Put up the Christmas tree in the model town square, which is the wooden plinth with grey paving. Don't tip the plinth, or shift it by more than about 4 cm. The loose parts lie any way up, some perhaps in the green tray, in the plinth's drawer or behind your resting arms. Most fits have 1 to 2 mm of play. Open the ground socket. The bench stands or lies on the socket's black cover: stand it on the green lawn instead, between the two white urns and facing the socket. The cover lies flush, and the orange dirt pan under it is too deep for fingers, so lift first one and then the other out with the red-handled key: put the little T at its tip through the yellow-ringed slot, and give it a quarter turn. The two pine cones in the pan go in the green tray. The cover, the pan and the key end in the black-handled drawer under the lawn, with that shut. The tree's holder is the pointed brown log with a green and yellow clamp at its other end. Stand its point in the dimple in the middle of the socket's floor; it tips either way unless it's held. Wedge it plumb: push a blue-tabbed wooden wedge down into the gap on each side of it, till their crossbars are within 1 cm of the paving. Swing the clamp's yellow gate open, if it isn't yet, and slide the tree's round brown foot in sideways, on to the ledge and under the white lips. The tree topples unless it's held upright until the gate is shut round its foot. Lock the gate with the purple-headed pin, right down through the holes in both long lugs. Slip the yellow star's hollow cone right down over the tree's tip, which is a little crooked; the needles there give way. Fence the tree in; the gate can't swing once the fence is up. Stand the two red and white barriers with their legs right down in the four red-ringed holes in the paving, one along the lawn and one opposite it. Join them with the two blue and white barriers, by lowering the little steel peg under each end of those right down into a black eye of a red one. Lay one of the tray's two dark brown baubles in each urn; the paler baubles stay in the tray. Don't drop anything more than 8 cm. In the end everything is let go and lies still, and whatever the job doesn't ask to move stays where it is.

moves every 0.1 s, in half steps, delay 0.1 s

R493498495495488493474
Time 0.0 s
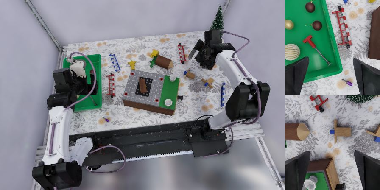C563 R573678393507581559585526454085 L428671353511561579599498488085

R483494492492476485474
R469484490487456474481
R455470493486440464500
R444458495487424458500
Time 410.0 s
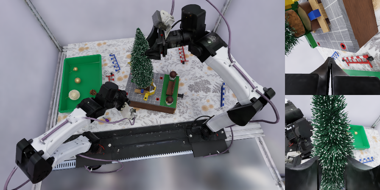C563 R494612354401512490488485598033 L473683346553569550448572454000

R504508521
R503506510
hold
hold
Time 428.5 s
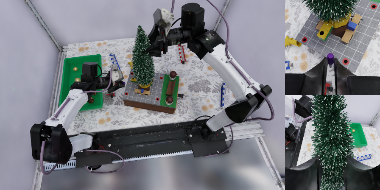C563 R495614359401512491489485598033 L473675359585535538534517408012

L566406552506482418490
L560430539504486428490
L543460527506492446490
L526482519508494463490
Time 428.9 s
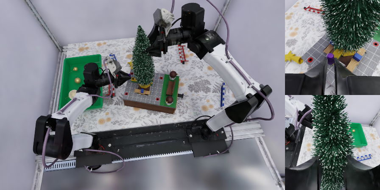C563 R495614359401512491489485598033 L481669365589510545545503411012

L511484511511496477490
L506486503510498487490
L504484498509500491490
L504490498507500493490
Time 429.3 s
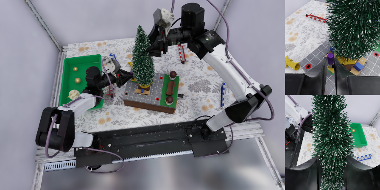C563 R495614359401512491489485598033 L482669367588503547547500412012

L504494496505500495490
L502496496504500496490
L502500496
L502500496
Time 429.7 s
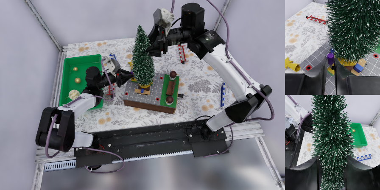C563 R495614359401512491489485598033 L482668367588502547547500412012

L502498496
L502496498
L502494500
hold
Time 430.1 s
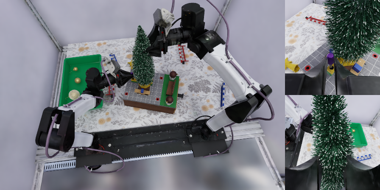C563 R495614359401512491489485598033 L482668366588501547547501412012

hold
hold
L500504502
L500504500
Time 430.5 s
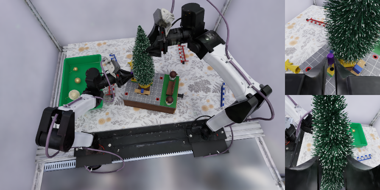C563 R495614359401512491489485598033 L482667367588500547547502412012

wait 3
L500504500
L500506498
L502510498496502500490
L504514498
L504510500
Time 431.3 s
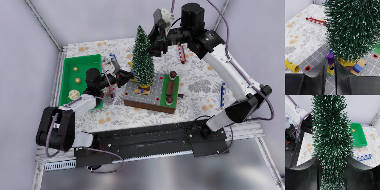C563 R495614359401512491489485598033 L483669367588501547547500412012

L502504500
hold
L502494500
L500496500
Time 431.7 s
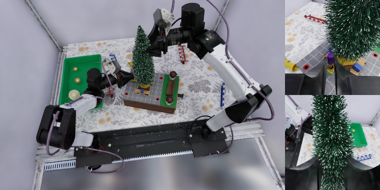C563 R495614359401512491489485598033 L483670367588502547547499412012

L500496500
hold
hold
hold
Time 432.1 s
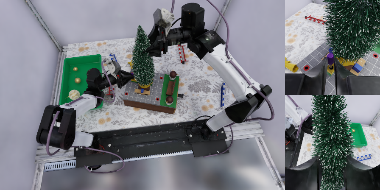C563 R495614359401512491489485598033 L483669367588501547547500412012

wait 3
L502504500498500502490
L502510498496502502490
L502512498
L502516500494500501490
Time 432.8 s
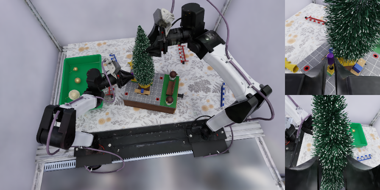C563 R495614359401512491489485598033 L483670367588501547547499412012

L502516498494500501490
L502516498494502501490
L502514498
L502510500
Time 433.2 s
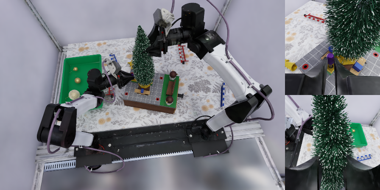C563 R495614359401512491489485598033 L483672367588503547547497412012

L502504498
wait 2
L500504500
L500508502496500500490
L500512502
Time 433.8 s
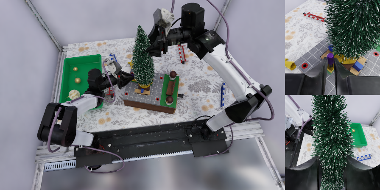C563 R495614359401512491489485598033 L483673367588503547547496412012

L500514502496500502490
L500510500
L500508500
L500508500
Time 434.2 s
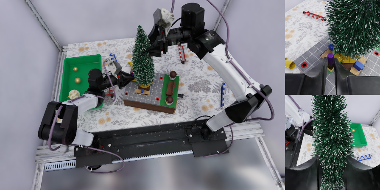C563 R495614359401512491490485598033 L483674367588504547547496412012

L500508500
L500508500
L500508500
L500506500
L500506500
L500506500
L500506500
L500506500
L500506500
L500506500
hold
L500496498
L500496498
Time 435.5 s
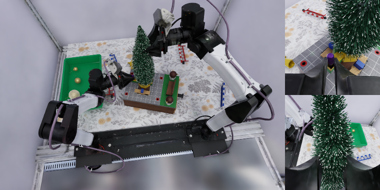C563 R495614359401512491490485598033 L483675367588505547547495412012

L500496498
L500496498
L500496498
L500496498
L500496498
L500496498500500498514
L500496498500500498513
L500496498500500498512
L500496498
L500494500
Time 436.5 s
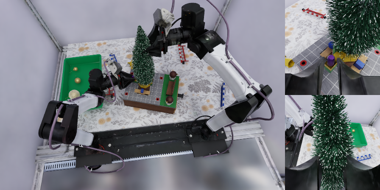C563 R495614359401512491490485598033 L483676367588505547547494412024

L500494500
L500494500
L500494500
L500494500
L500494500
L500494500
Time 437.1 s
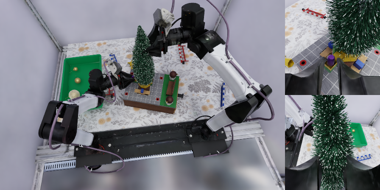C563 R495614359401512491490485598033 L483676367588505547547494412024

L500494500
L500494500
L500494500
L500494500
L500494500
L500496500
hold
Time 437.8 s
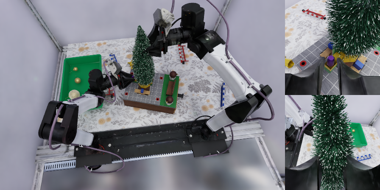C563 R495614359401512491490485598033 L483674367588504547547494412024

hold
L500504502
L500504502
R500500500500500500540 L487500494
R500500500500500500540 L473498487496500502500
R514500498500498500540 L450490476494500503500
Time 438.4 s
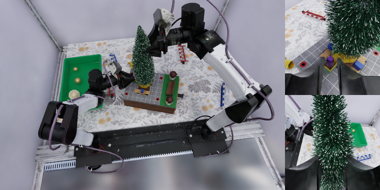C563 R495614359401512491489485598068 L483674366589503546546495411024

R529500497498498498517 L431488472490498503500
R555498498498498498513 L444488516461484505500
R576496501498500498508 L467496559433470506500
R610494503498502498500 L492498588410460510500
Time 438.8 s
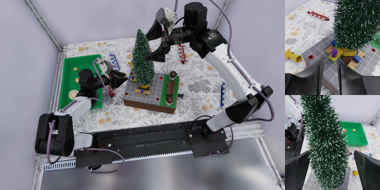C563 R500613360401512491490486599085 L474667367586507550551489414024

R632494504498504496500 L492498600402448513500
R638532504486530484500 L488524581397442520528
R633568502473556475500 L483542562394438526528
R620602488461570469500 L474572547391432535521
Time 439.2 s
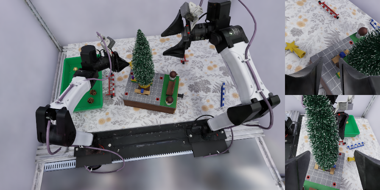C563 R521614364401515506504489599085 L476658383574530561568465435051

R618616492460580465500 L466594536390428545500
R620616506460586465500 L469626543399428555500
R624626521458592465500 L472648547406430559500
R626630523454594464500 L481668544420436567500
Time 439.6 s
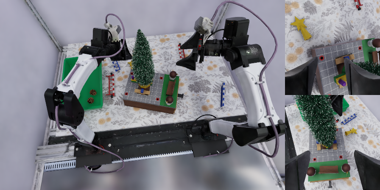C563 R538627361412531537539499592085 L477667395547567558588460475052

R629628519456594465500 L485674541431440570500
R631620514458594467500 L488664531448450568500
R634620508460594467500 L493650525460460564500
R626610505463588469500 L483616524478470548500
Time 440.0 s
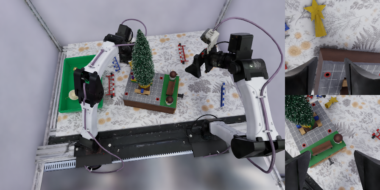C563 R554643361439550562573504568085 L481692404515590542598482503052

R619600502465582470500 L476588531492478533500
R596580507473566477500 L466550514495484522500
R579562509480552482500 L469522504496490516500
R555540509488536486500 L475508503499492512500
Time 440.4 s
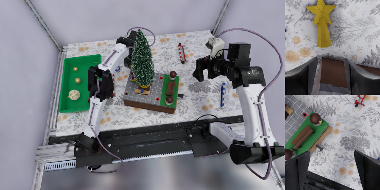C563 R567654361466563570591502542085 L482703406504592538599493508052

R538524506493524491500 L477506503499494510500
R524512505497514494500 L476510501497494510500
R518510504496510496500 L476510501497494510500
R516512504496508496500 L478510499497494510500
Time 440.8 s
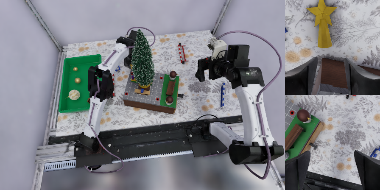C563 R570656362472565571593501536085 L482702407503592538599493509052

R514512504496508496500 L478510499497494510500
R512512503496506496500 L480510500497494510500
R507508505496504498500 L484510500497496508500
R504504504 L488508499497498506500
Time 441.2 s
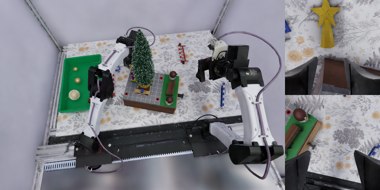C563 R571657362476566571594499533085 L480703407499592538599496511052

R502502504 L494506497
hold
hold
R498496500
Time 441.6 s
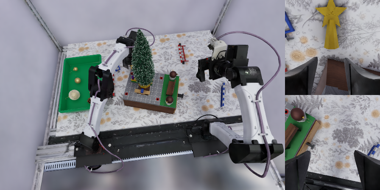C563 R572658362476568570595500533085 L478703406497593537599498512052

R498496500 L504498502
R498496500 L504498500
R498496500
R498496500
R498496500
R498496500
L507504511510498499500
R498496500 L513508524520496500500
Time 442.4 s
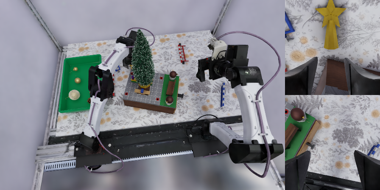C563 R572658362476568570595500533085 L479703407498593538599498512052

R498496500 L512516520520496502500
R498496500 L508506515522496503500
R498496500 L509498523520498498500
L509496529519500496500
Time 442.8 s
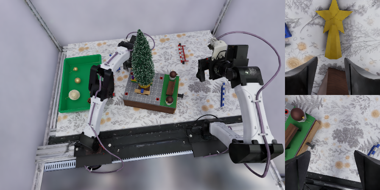C563 R572658362476567570595499533085 L478713407493592539599502513052

L508494537519500494500
L503508539515500496500
L503520529510500497500
L497530522
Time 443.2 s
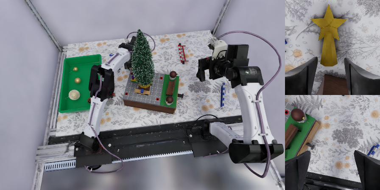C563 R572657362476567570595499533085 L480713411496589545599498513052

L493530511500500502500
L490526501496500504500
L488520497
L490510499
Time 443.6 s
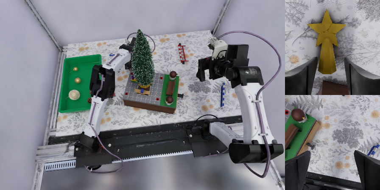C563 R571657362476567570594500533085 L479717412496590544599498513052

L492502501
L492500501
L492500501
L492500501
L492500501
L494500501
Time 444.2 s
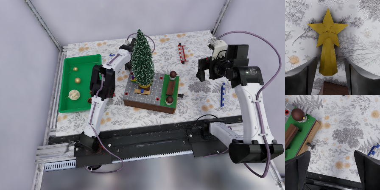C563 R571657362476567570594500533085 L479717412495590544599499513052

hold
hold
hold
hold
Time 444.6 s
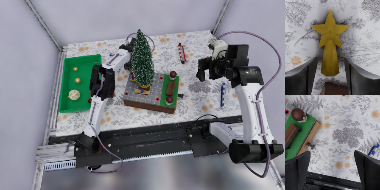C563 R571657362476567570594500533085 L478717412495590544599499513052

L502500498500500500460
L502500498500500500460
L502500500500500500460
L500500500500500500468
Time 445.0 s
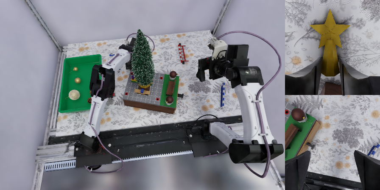C563 R571657362476567570594500533085 L478717412495590544599499513032

L500500500500500500468
L502500500500500500468
L498488496
L497474492496500502490
L497444494498500500490
L498416496
